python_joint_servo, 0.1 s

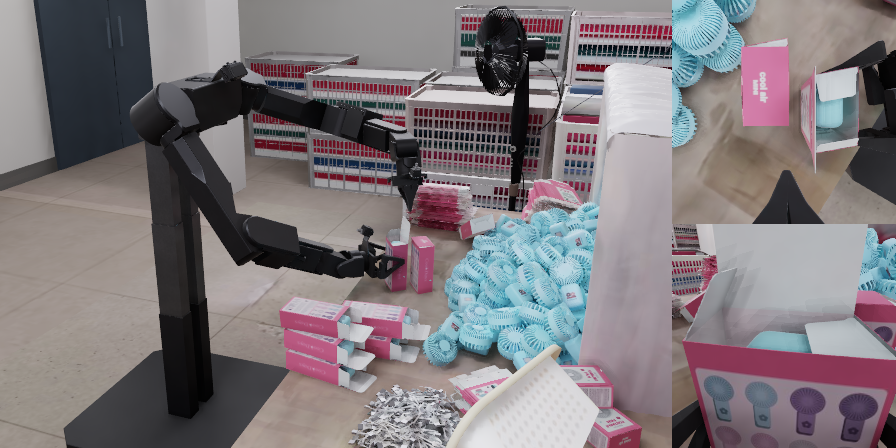R joints -37 2 80 -53 -48 -14 -26, 509 130 91, 75 66 -1, 66 -75 0, 78. L joints 63 -40 -69 75 68 -28 -65, 533 193 221, 20 -31 -93, -86 -51 -2, 0. Camera 978 -1671 866, -32 88 -34, 94 34 0
right.servo_j([-0.640, 0.040, 1.401, -0.927, -0.839, -0.253, -0.452])
right.gripper.move(0.078)
left.servo_j([1.106, -0.699, -1.207, 1.308, 1.180, -0.482, -1.137])
left.gripper.move(0.000)

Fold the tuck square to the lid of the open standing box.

right.servo_j([-0.643, 0.052, 1.398, -0.971, -0.833, -0.272, -0.425])
right.gripper.move(0.075)
